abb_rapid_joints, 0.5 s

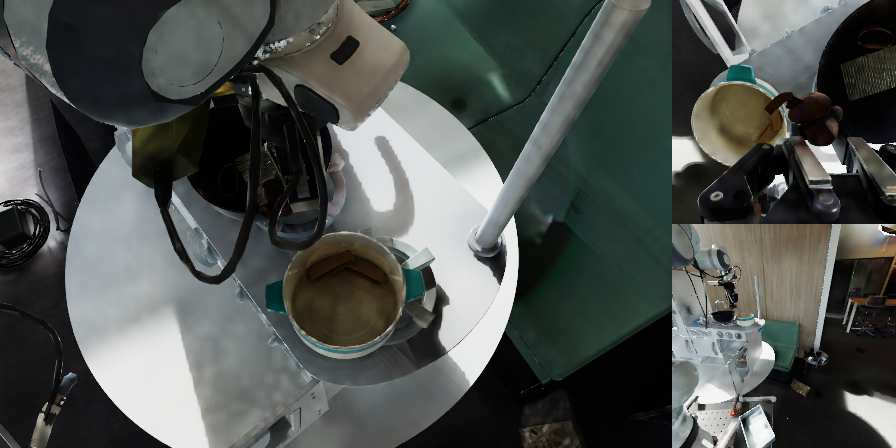R joints 7 18 -6 -80 -1 99 42, 662 15 383, 2 -4 -100, 65 76 -1, 36. Camera 487 -178 805, 34 30 -89, 64 -77 -1
MoveAbsJ [6.8,17.9,-5.8,-79.9,-0.8,99.4,41.7], vmax, fine, tool0;
g_MoveTo 36.2;

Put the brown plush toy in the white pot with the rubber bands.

MoveAbsJ [4.2,12.2,-10.5,-89.7,0.0,102.8,59.6], vmax, fine, tool0;
g_MoveTo 0.0;
